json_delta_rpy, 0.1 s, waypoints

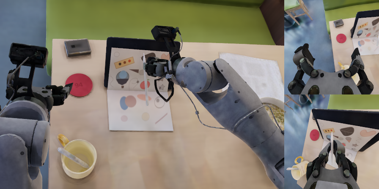R 563 -61 144, 60 37 -71, 24 -93 -28, 7. L 462 238 222, 81 -12 -58, -14 -99 0, 121. Camera 101 190 840, 44 -27 -85, -15 -96 23

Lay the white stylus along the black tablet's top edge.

{"right": {"position": {"x": 17.6, "y": -9.4, "z": 13.8}, "rotation": {"roll": 12.7, "pitch": 1.0, "yaw": -13.0}, "grip": 0.00}}
